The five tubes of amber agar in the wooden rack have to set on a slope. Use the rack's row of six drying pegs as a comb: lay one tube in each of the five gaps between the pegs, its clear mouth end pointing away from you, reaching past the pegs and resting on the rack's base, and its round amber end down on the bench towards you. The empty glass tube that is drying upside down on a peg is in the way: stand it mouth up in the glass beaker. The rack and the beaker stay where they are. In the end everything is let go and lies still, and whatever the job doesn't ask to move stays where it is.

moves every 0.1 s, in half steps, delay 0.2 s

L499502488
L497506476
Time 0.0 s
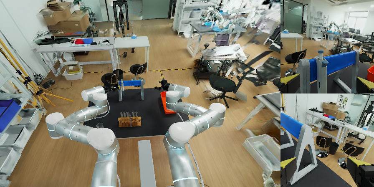C548 R545748510436536568568484572085e640703374 L436742499562533572578485440085e358698350

L493514442502500498500
L491522415
L486532383502498498492
L485534367506498500492
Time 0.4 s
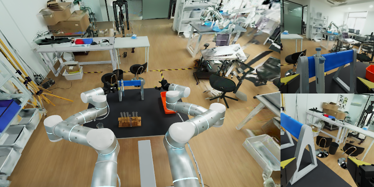C548 R545748510436536568568484572085e640703374 L435744490562531572578486439085e356701341

L490538355504500498491
L486536353504500498495
L488534353504500500494
L490536351504498498500
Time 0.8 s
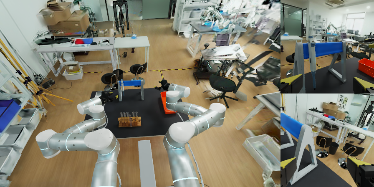C548 R545748510436536568568484572085e640703374 L433749468561529573578490438074e354708320

L496538354504498498493
L500542356504498498495
L510546362504498498492
L519552365504498496494
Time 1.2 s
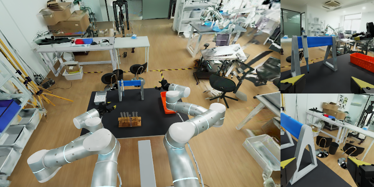C548 R545748510436536568568484572085e640703374 L432757437562526574577496437065e360714287

L545560380502498494491
L560566395502498492494
L594566425503502490492
L611570450503502490494
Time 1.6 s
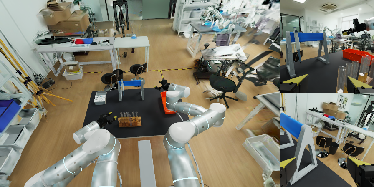C548 R545748510436536568568484572085e640703374 L438766417562522575577499436056e371718265

L610564470502504492493
L591564477500502496500
L557550485502500502500
L537536488502500502500
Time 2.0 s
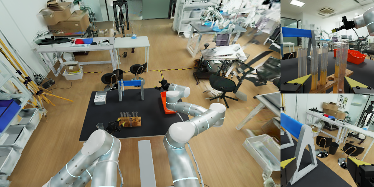C548 R545748510436536568568484572085e640703374 L458778408564517575576499435047e381733259

L512520495
L504510496
L500504498
hold
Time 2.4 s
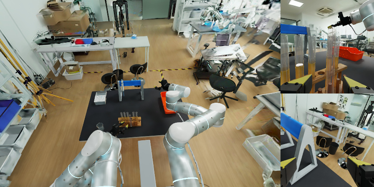C548 R545748510436536568568484572085e640703374 L464784406564517575576500435046e385741259

hold
L508506504
L516508509
L535510524500502498493
L548514535502504496493
L552512543504504498494
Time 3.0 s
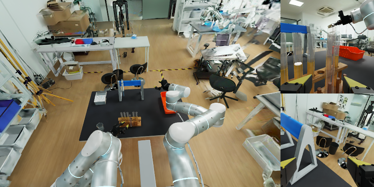C548 R545748510436536568568484572085e640703374 L467786408563518575577500436043e385746263

L542512546
L526508535500500502500
L515506525
L505506512500500502486
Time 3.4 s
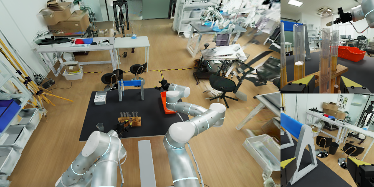C548 R545748510436536568568484572085e640703374 L474788415564516575576499435038e386756272

L502504508500500502486
L500502504500500500468
L502500504500500500475
L500500502500500500481
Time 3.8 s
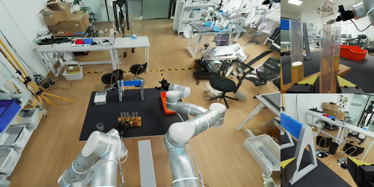C548 R545748510436536568568484572085e640703374 L475789417564517575576500435019e386759276

L500500502500500500481
L500500500500500500481
hold
L500494500
L502488500
L504468500
L508450498
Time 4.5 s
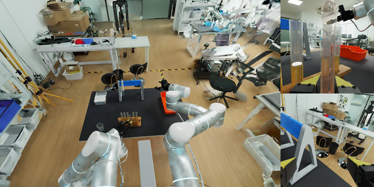C548 R545748510436536568568484572085e640703374 L475789417564518575576500435019e386759277

L510428499504504498490
L512418499504504498490
L508424500
L510432499
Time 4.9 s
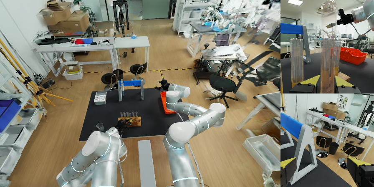C548 R545748510436536568568484572085e640703374 L475781417564518575576500435019e382757280

L506452498502500500490
L504466498
L506482496
L502492498
